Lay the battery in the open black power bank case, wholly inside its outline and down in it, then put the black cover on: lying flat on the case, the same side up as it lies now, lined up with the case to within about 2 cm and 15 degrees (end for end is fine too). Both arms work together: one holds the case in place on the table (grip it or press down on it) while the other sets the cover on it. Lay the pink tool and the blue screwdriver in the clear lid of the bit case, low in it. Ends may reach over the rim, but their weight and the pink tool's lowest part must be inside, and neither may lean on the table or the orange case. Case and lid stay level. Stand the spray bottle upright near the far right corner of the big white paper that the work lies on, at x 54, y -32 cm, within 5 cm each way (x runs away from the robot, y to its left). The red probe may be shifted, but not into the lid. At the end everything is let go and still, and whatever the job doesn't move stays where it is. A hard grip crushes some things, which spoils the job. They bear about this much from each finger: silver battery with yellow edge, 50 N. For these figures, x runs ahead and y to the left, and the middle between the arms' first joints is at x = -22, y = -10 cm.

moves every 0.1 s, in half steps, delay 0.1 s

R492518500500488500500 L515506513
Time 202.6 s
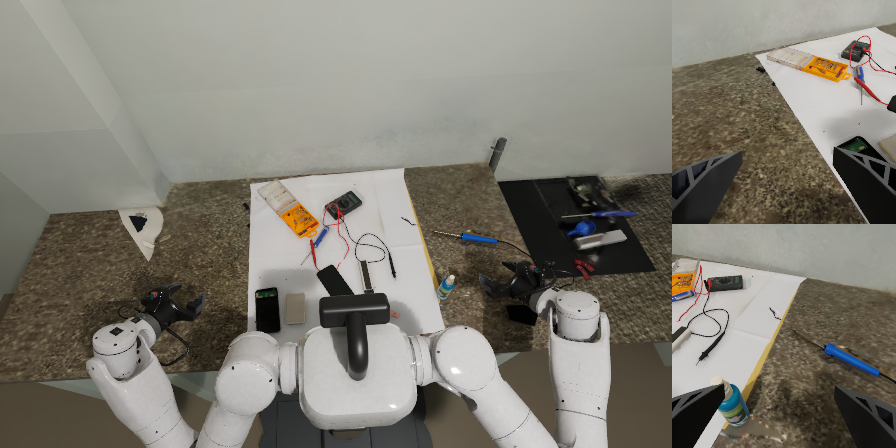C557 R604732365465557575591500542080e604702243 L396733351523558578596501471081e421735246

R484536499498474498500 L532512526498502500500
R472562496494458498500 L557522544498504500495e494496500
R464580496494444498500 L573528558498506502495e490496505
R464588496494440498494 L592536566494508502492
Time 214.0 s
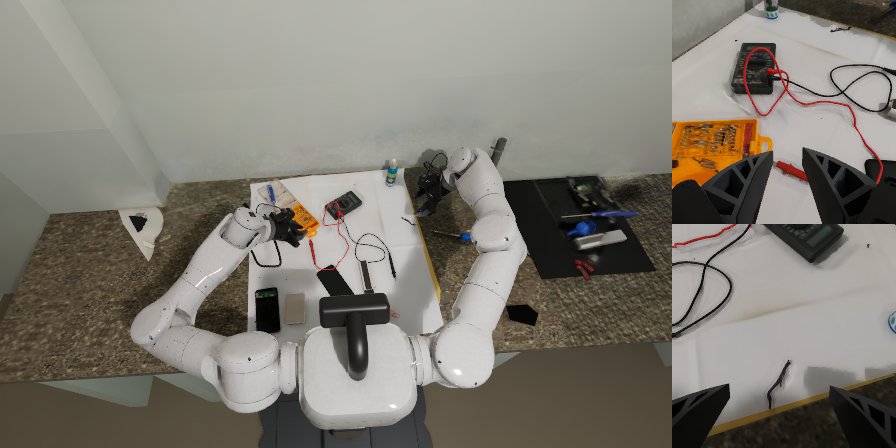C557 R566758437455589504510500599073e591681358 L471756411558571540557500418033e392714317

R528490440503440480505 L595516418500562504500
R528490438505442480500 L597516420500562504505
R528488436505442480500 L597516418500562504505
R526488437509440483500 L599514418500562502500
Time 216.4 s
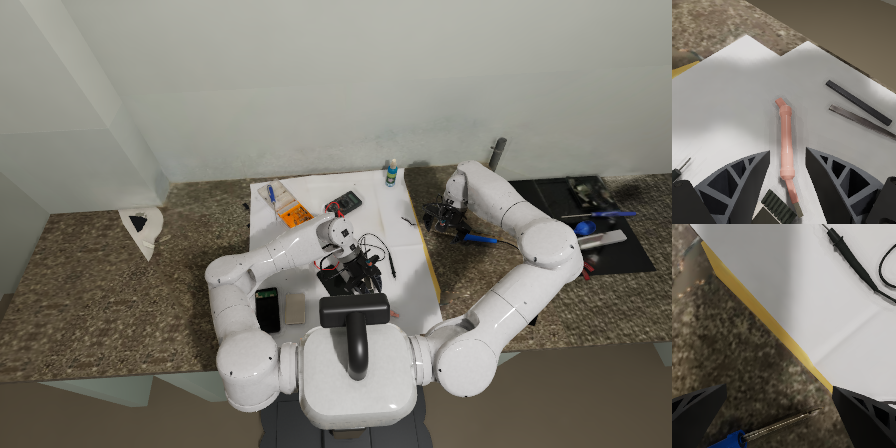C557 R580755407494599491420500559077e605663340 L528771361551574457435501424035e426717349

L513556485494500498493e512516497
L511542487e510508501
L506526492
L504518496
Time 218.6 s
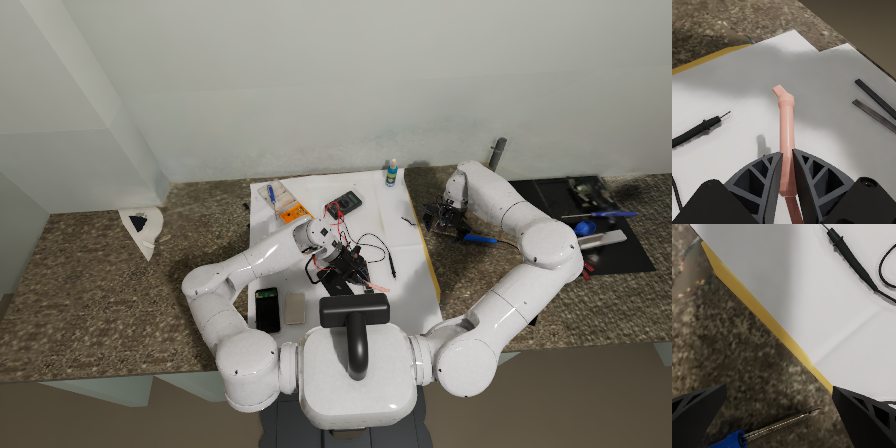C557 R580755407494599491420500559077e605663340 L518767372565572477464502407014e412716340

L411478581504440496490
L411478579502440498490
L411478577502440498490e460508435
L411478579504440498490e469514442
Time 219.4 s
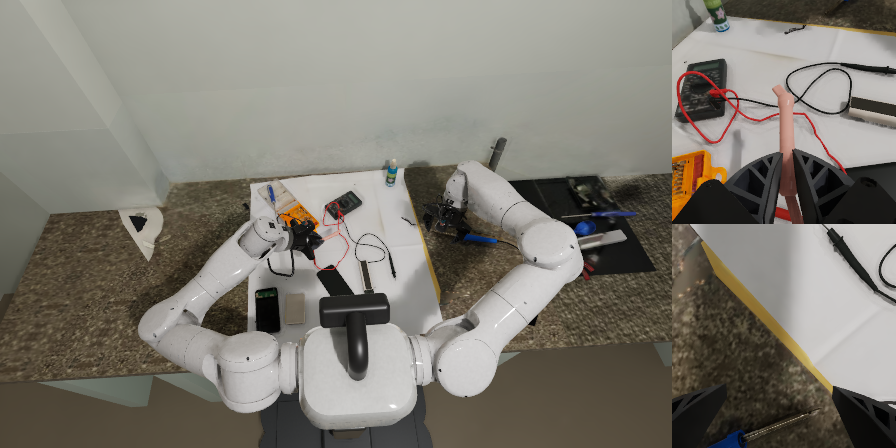C557 R580755407494599491420500559077e605663340 L479757409555570545556508418014e395719318

L421482575502442500490
L429490580504442498490
L435498582504442498490
L443512583502442498490e546534537
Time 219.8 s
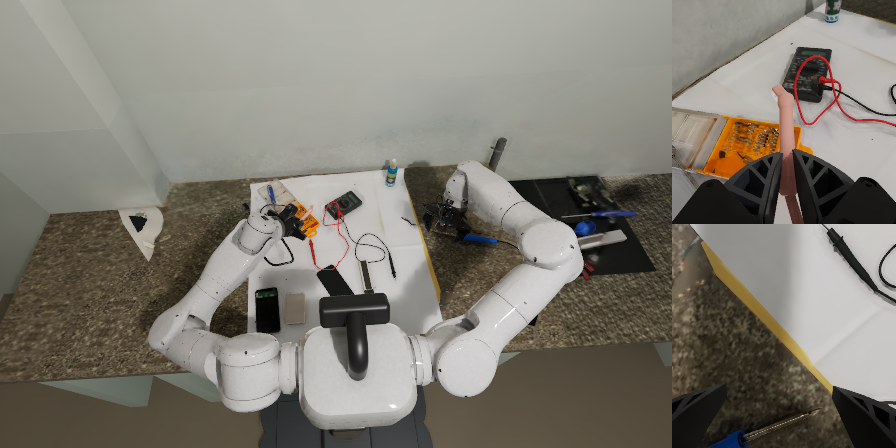C557 R580755407494599491420500559077e605663340 L463756424532569564583511446014e400725318

L449516587502442498490
L457524590502444500490
L464532592502444498490e592532564
L475536585502448498490e582508567
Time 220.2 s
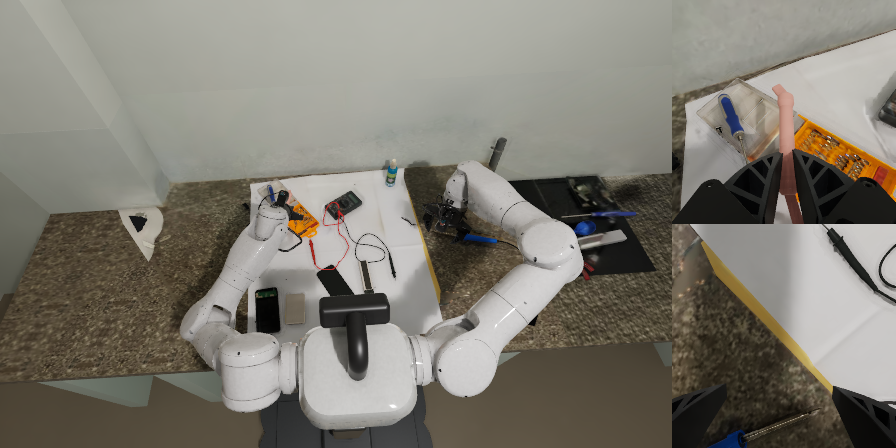C557 R580755407494599491420500559077e605663340 L450761443500568573598514488014e413734327

L479536577500454500490
L488526559500468498490
L493516546502476498490
L494504526502486500490
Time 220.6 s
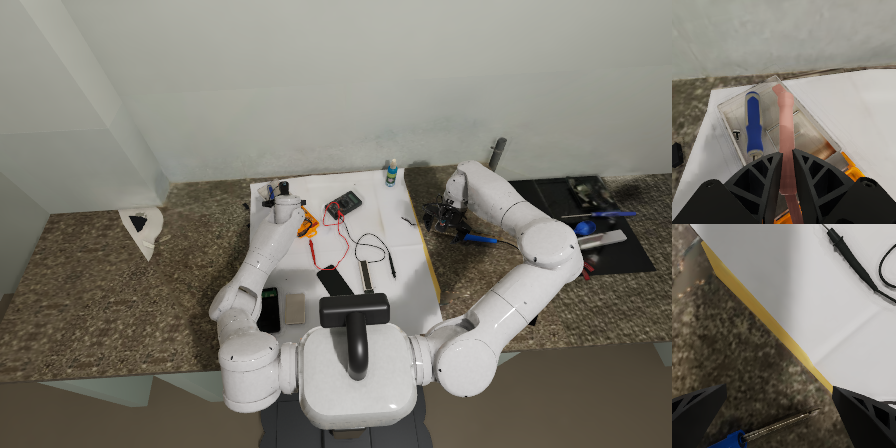C557 R580755407494599491420500559077e605663340 L444769456477568570597514518014e428734338

L504496508
L500492504e494492506
L500494504e492492504
L498494504
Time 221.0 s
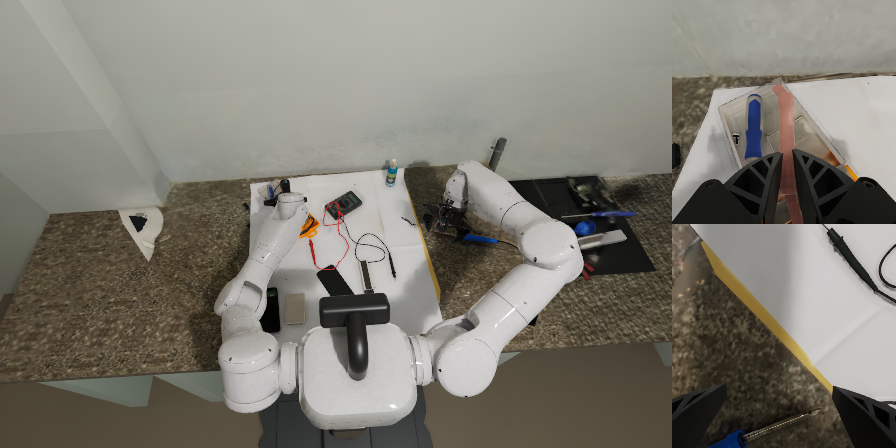C557 R580755407494599491420500559077e605663340 L444769458475568569597514521014e431733340

L498496502
hold
hold
hold
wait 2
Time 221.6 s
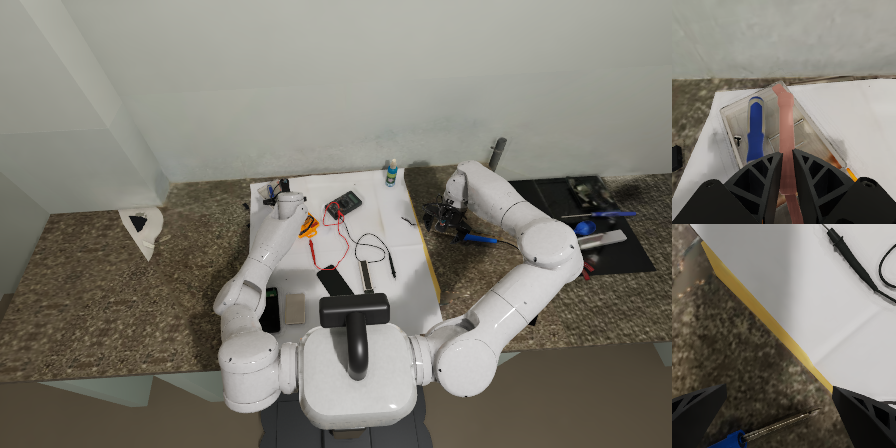C557 R580755407494599491420500559077e605663340 L444769459475567570597514521014e430732340

L493508512498500500490
L489518523496500500490
L482528539494500500490
L479536549492500498490
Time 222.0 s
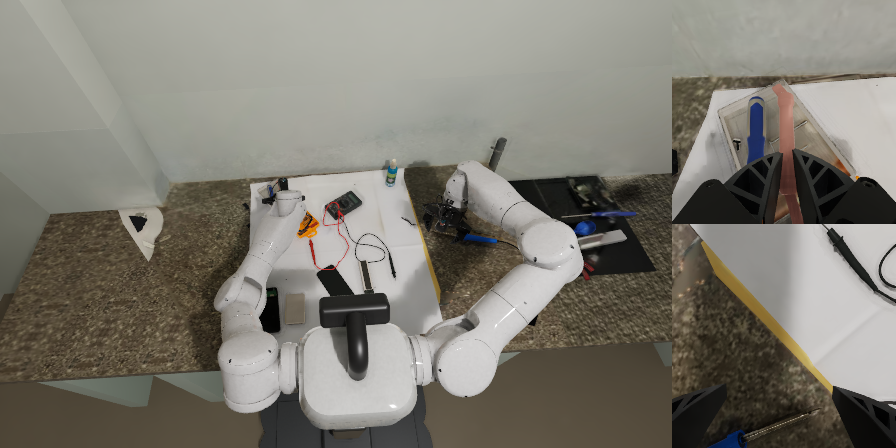C557 R580755407494599491420500559077e605663340 L442772462475569568597514521014e431730343

L482534537
L491528523
L501524510
L502516504
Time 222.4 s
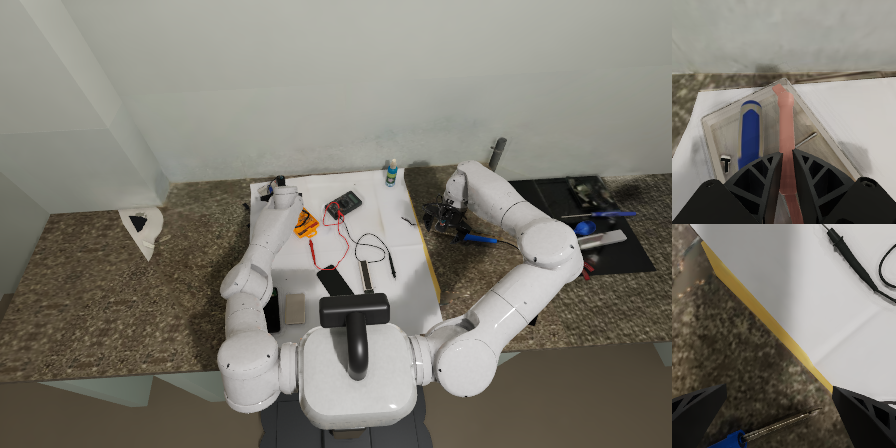C557 R580755407494599491420500559077e605663340 L439779468476571566597513521014e436725348

L502508502498500500514
L502504500498500502508
L504500500500500500505
hold
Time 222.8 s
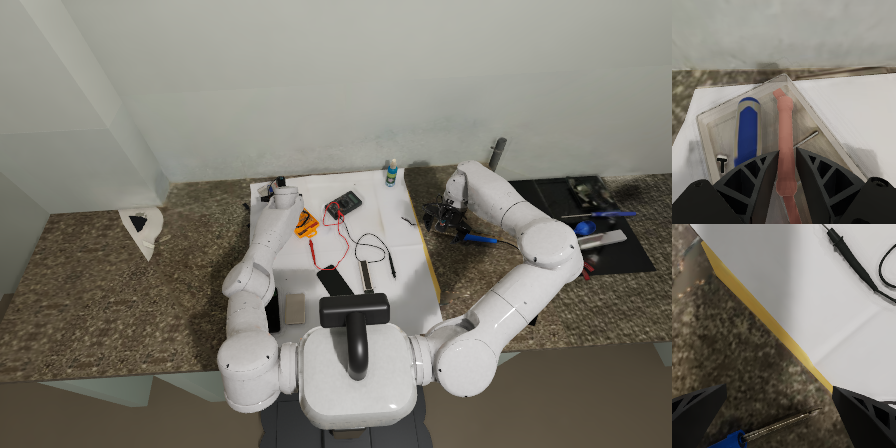C557 R580755407494599491420500559077e605663340 L439780469475571566597514521023e437724349

hold
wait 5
L500488496
L502478492
L503464482500504500500
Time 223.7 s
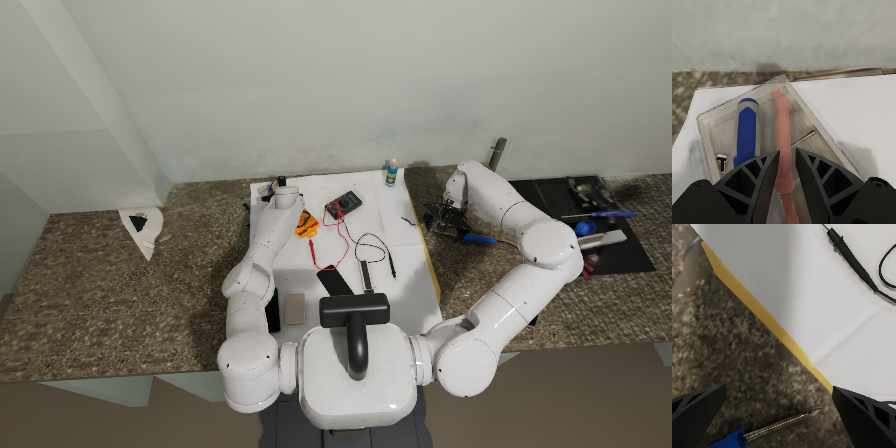C557 R580755407494599491420500559077e605663340 L440779468475571566597514521022e436725348

L506452474
L511448455496526498500
L524450439490550495500
L510458432490556499507
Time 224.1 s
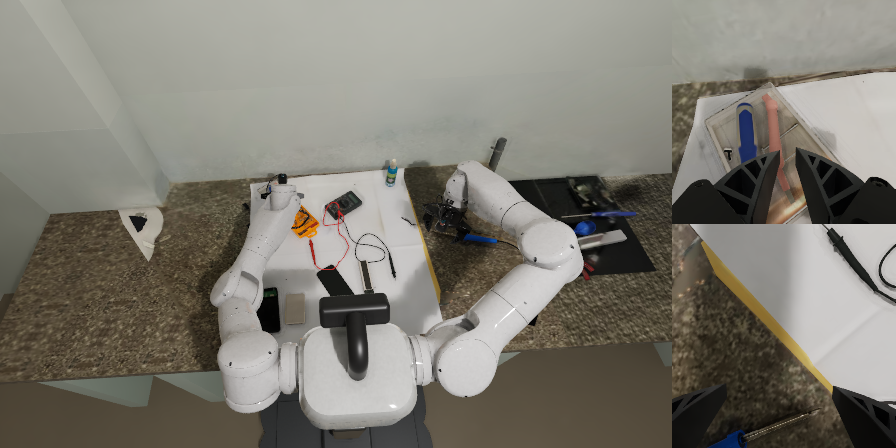C557 R580755407494599491420500559077e605663340 L444769461487574566599512506022e426726343

L512464433490558501507e390436463
L508468432490558505509e400412472
L502462438490558507505
L504464438492558508507
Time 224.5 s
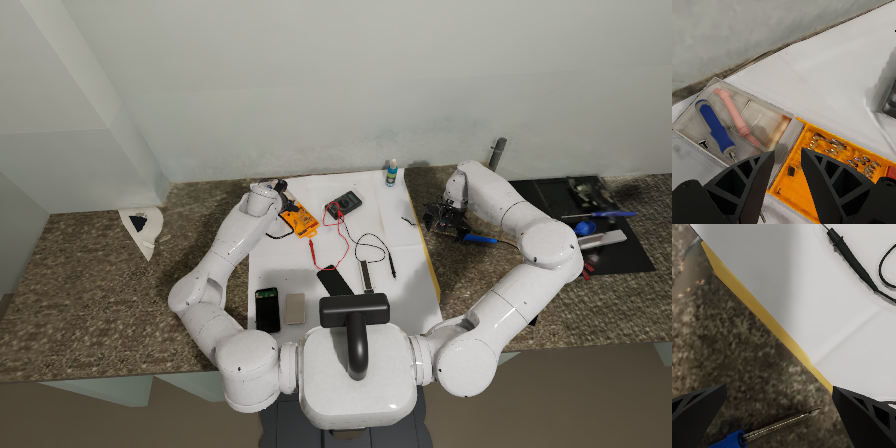C557 R580755407494599491420500559077e605663340 L450763446517579559591509461032e406715336

L504464440492558508505
L504472436491558510507
L504474438493558510505
L504482434493558510507
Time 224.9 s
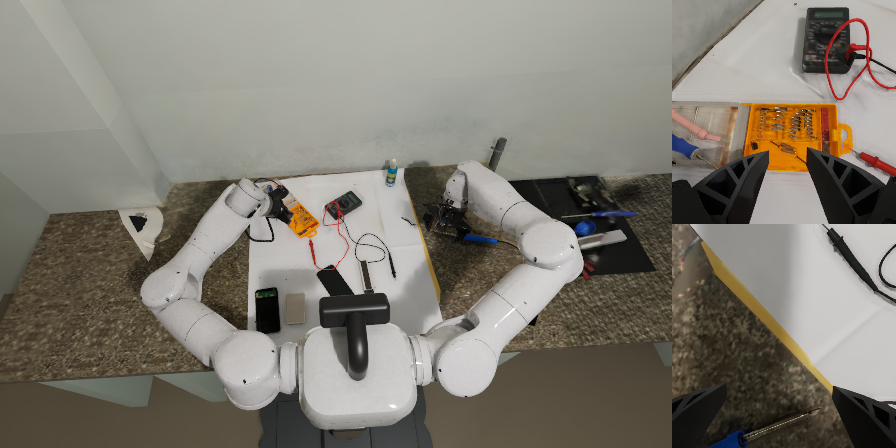C557 R580755407494599491420500559077e605663340 L454758432537584540564508424040e398699333

L502488436493558512505
L502494436493558512507
L504496436495558512505
L506502432497558512507
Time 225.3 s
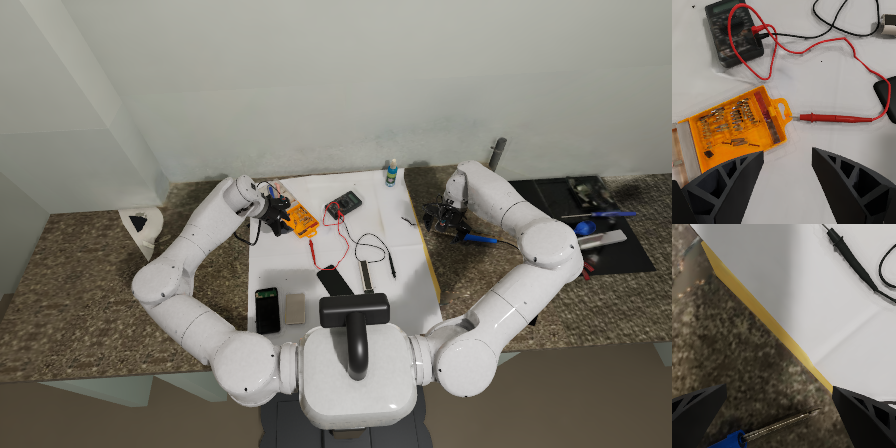C557 R580755407494599491420500559077e605663340 L457756417544588517523507403049e397692333

L506506430497558512505
L506512428497560514507
L506514428499560514505
L506514428501560512507
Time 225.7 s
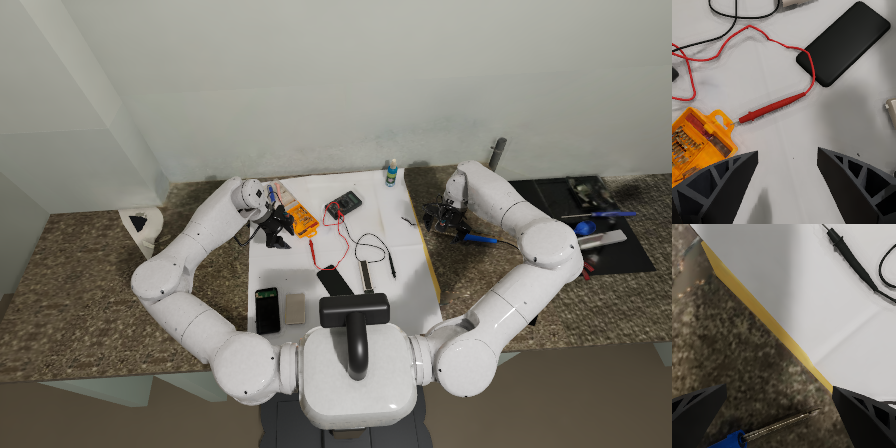C557 R580755407494599491420500559077e605663340 L458758402539592496478505403057e397689334

L506514426501560512505
L504516426503560512507
L504516426505560510505
L504516426505558510506
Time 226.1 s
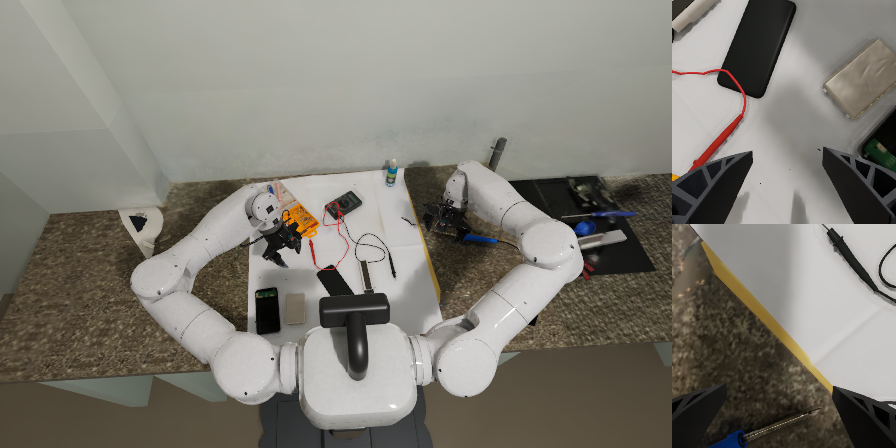C557 R580755407494599491420500559077e605663340 L460761386526595484436504423065e397688334

L504516426505560510505
L504514426508560508507
L504514426510560509505e494480492
L504514432508556506506e494476492
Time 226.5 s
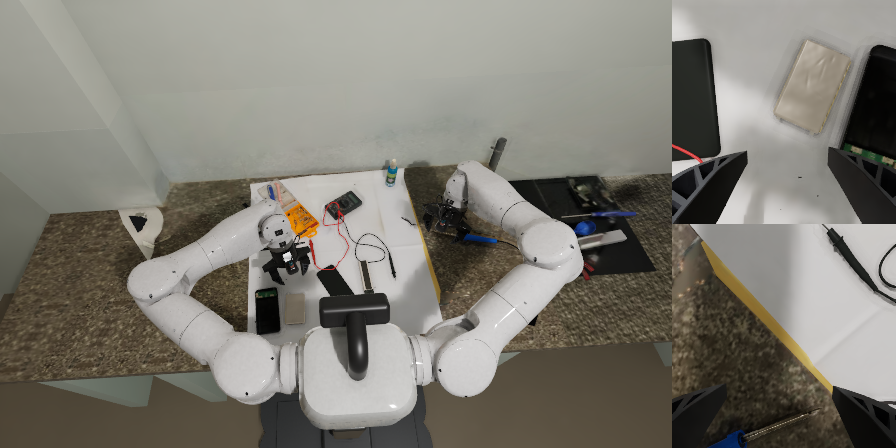C557 R580755407494599491420500559077e605663340 L461765371511597480409502459074e396687332

L501510442508550506500
L501508456508536504500
L502508464506528502500
L499504482502514500500e500482498
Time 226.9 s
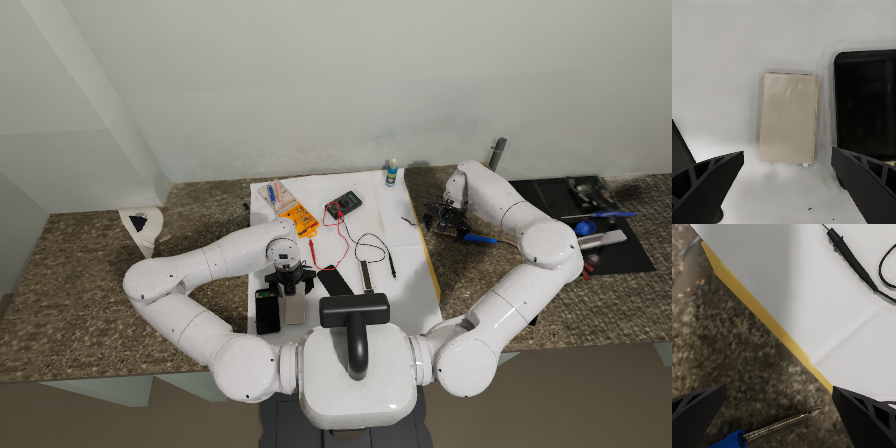C557 R580755407494599491420500559077e605663340 L462767359501599485400500493078e395684331

L498502494e502482500
L496498504
hold
hold
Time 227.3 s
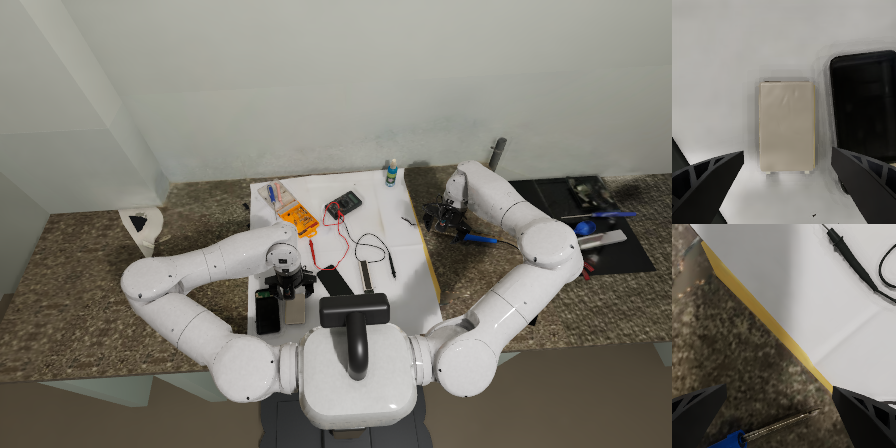C557 R580755407494599491420500559077e605663340 L462767358501599484400500494078e395683330

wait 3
L498512496
L499524490
L497544482500500502494
L495556476500500502494e500510502
L497552478498500500495e502506504
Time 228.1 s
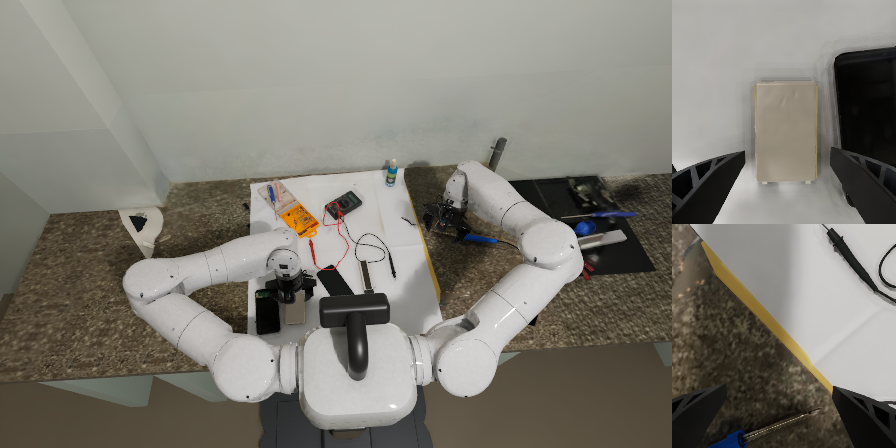C557 R580755407494599491420500559077e605663340 L462773357501599485400500494075e395685330

L497538488
L498526498
L498520498
L498510500500498500481
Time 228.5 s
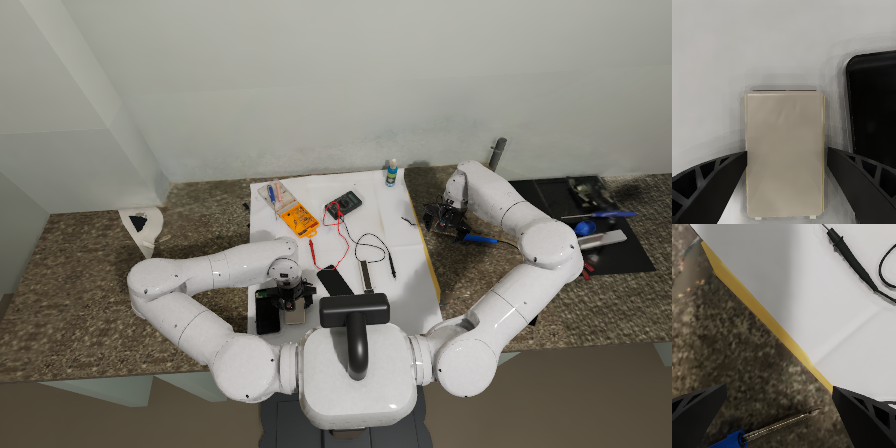C557 R580755407494599491420500559077e605663340 L461781355501599485400500495072e395686331

L500504500500498500481
L500502500500500502490
L498502500500500502493
L498502500500500500493
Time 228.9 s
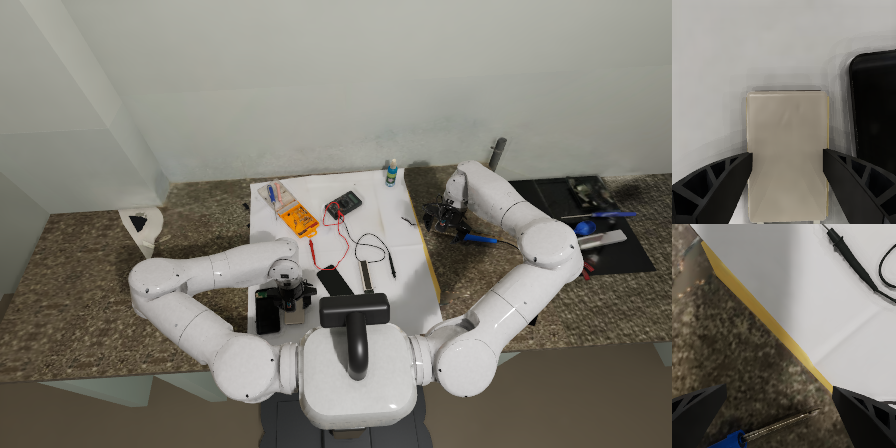C557 R580755407494599491420500559077e605663340 L461781354501599484400500495060e395686331

L498502500500498500493
hold
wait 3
R480504493502494498500 L498490500
R463506486504486498500 L498480500
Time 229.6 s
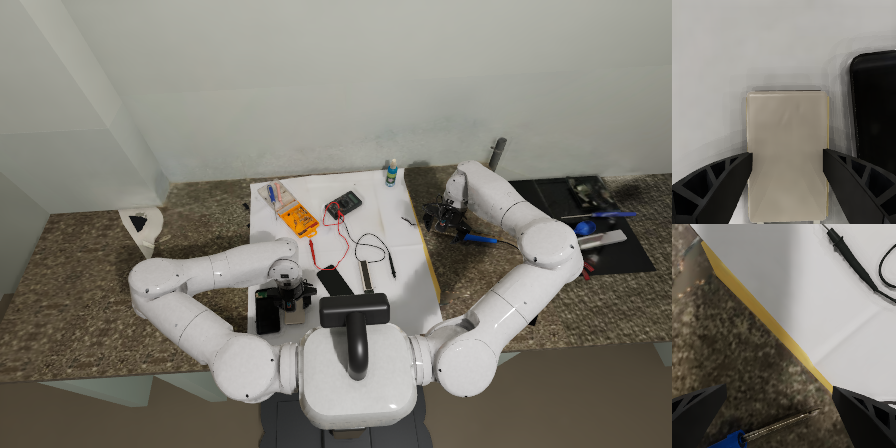C557 R580755406494599492419500559077e605663340 L461781354501599484400500494060e395686331

R435508476504474498500 L496462500
R416510471506466496500 L494450502
R398514464508458496500 L460464496502496500490
R388516459508456496500 L427482486502490500490
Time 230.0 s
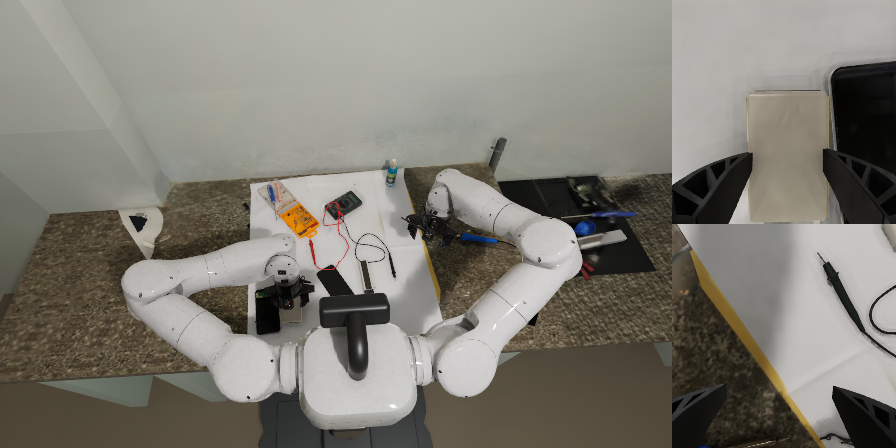C557 R566757401498600495409500542077e604661341 L459775354501599484400499493060e393684327

R384516455508454496500 L417496481502488500490
R387518453510454499500e468500528 L425500481502488498490
R387518453510454499500e466504532 L443500485500490500490
R385518453508454500500 L457500489500494500490
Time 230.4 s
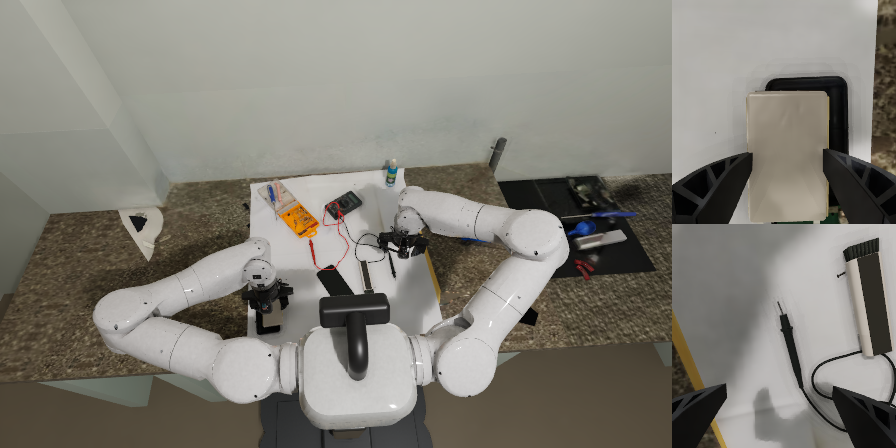C557 R543761393500600503401500511077e597659346 L444774350502599484401500486060e385685312

R384518455508454500500 L480498497
R386520455510454501500 L494498500
R385520453510454503500
R387520451508454502500 Le502486502
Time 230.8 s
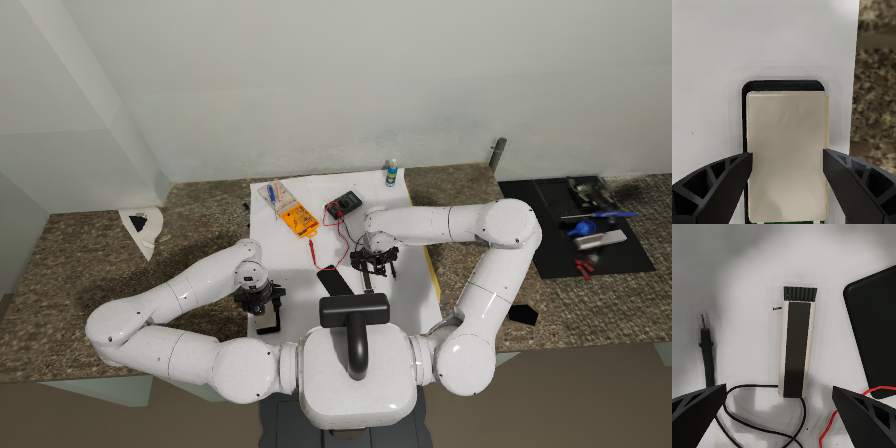C557 R520764385498599510403500478077e585659354 L440774349502599484401500484060e384685307

R396518456508458502500 Le502484504
R404516460506462502500 L500496504
R426512469504472502500e455520521
R445508479504478502500e469520516
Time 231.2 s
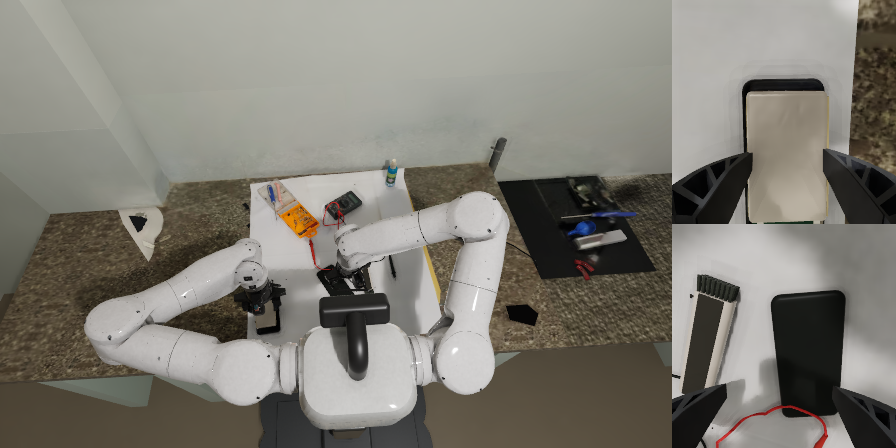C557 R500767377492599514413500451077e572661359 L440773349502599485401500484060e384684307

R473504488502490502500
R490502495
hold
hold
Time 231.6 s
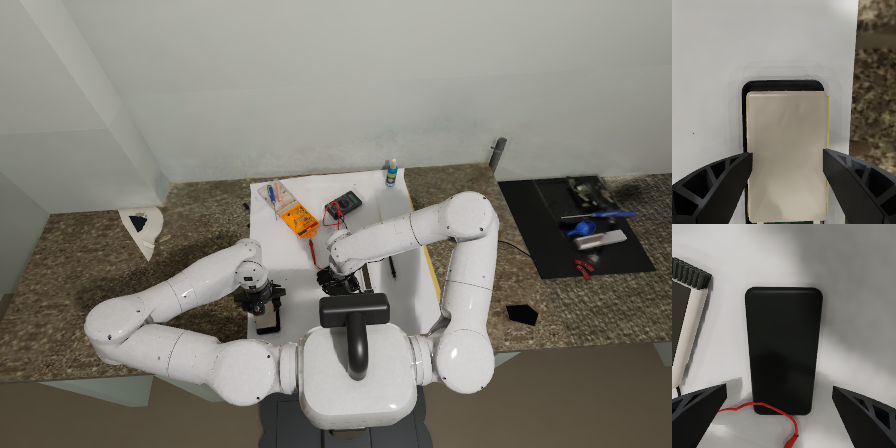C557 R495768375491599515416500445077e569663361 L440774349502599484401500484060e384684307

hold
R498514496 L502514500
R498526494 L504528502500498500490
R503544490 L500528498
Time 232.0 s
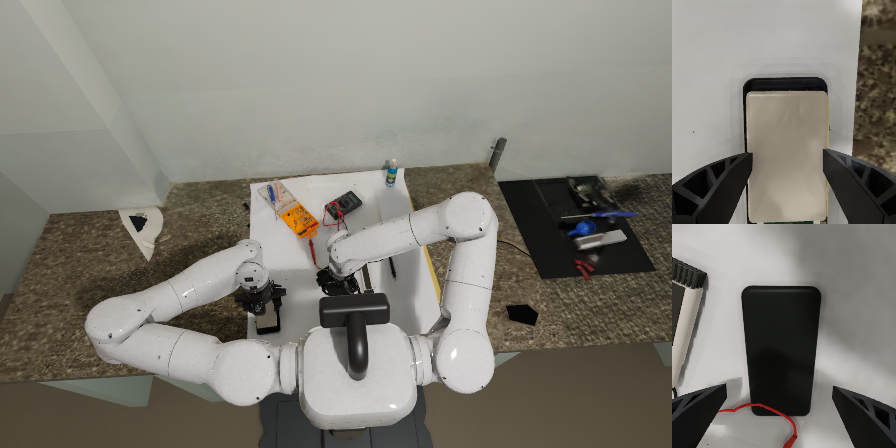C557 R494770375490598515416500446077e569664362 L440775350503599485401500484060e384684308

R505556490 L498524496
R506550492 L498514498500498500514
R504540494 L498504498498498500511
R502526498 L498500498498500500507
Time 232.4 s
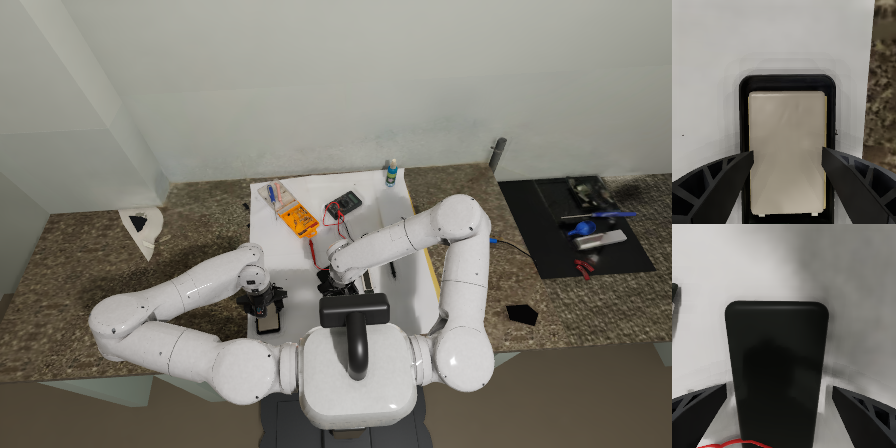C557 R495779373490598515416500446077e567669364 L440779349503599485401500483067e385685309

R502518498 L498502500
R502510502500498500481
R502504500500498500481
R502502498500500500489
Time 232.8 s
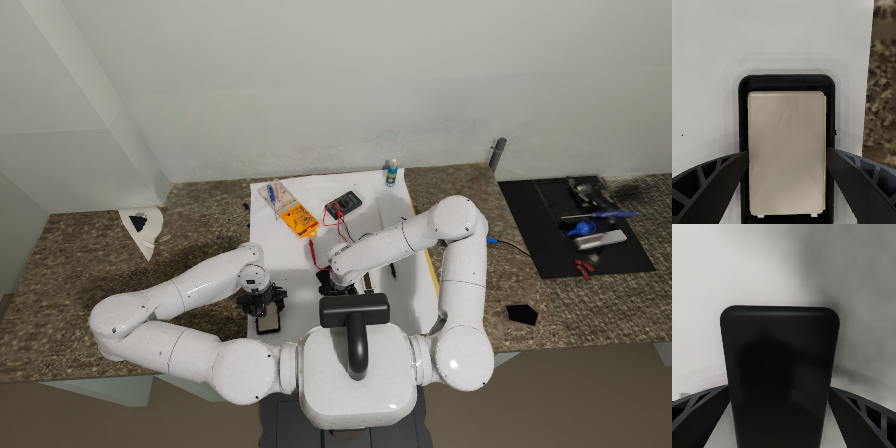C557 R495782373490598515417500445069e566671364 L440779349503599485401500483070e385684309

R502502500500500500490
R502502500500500500490
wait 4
R501498490 L500494500500500500507
R501494480 L500488500500500500507
R494482466 L496486526498500500507
R486470459500502500490 L495488550
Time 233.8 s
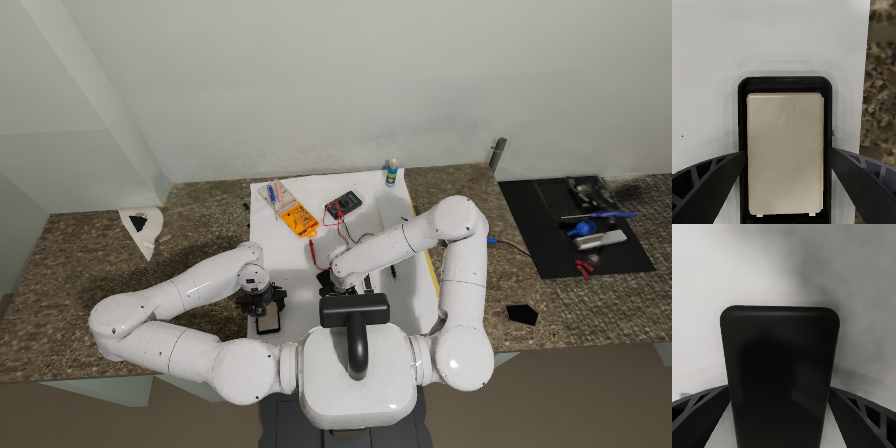C557 R495782370490598514416500445069e565671364 L440778350503599483401500484077e385684311

R456452457500510500490 L487492575496500500500
R433442456500518500490 L487496583492500500500
R411456441502532506490 L487502585492500500500
R404476426502546508490 L489508579494500500500
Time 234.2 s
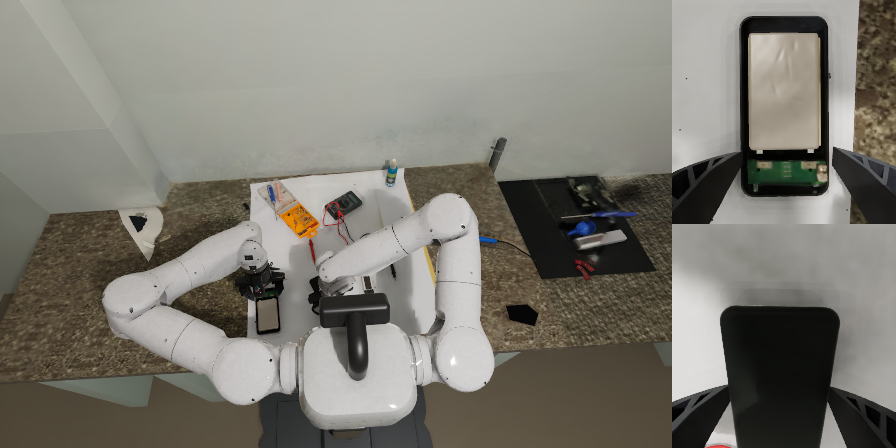C557 R487773361492599515410499457069e557669364 L438777364504598479401500484079e389682320

R398496424498540506490 L495520542
R390502435498530506490 L502528506
R386504457500514506490 L503522484
R386502471500502506490 L503510478
